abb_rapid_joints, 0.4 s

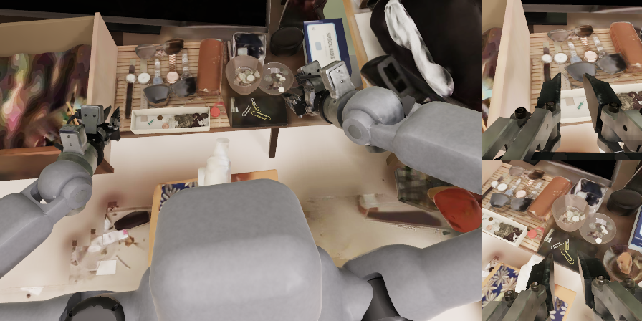R joints -69 -42 41 131 132 -17 14, 471 -156 303, 64 33 -70, 48 -88 2, 25. L joints 138 5 -93 -130 -95 11 -34, 523 268 222, 86 -16 -49, -18 -98 0, 21. Camera -47 -5 1139, 40 -3 -92, -10 -99 -1
T_ROB_R: MoveAbsJ [-69.3,-42.1,41.4,130.8,132.1,-16.7,14.1], vmax, fine, tool0;
T_ROB_R: g_MoveTo 24.8;
T_ROB_L: MoveAbsJ [138.3,5.3,-93.4,-130.1,-95.0,11.3,-34.0], vmax, fine, tool0;
T_ROB_L: g_MoveTo 20.9;

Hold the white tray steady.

T_ROB_R: MoveAbsJ [-83.8,-51.3,51.7,126.1,135.4,-12.9,14.6], vmax, fine, tool0;
T_ROB_R: g_MoveTo 24.1;
T_ROB_L: MoveAbsJ [144.2,15.0,-90.0,-123.7,-95.3,3.3,-38.5], vmax, fine, tool0;
T_ROB_L: g_MoveTo 20.2;
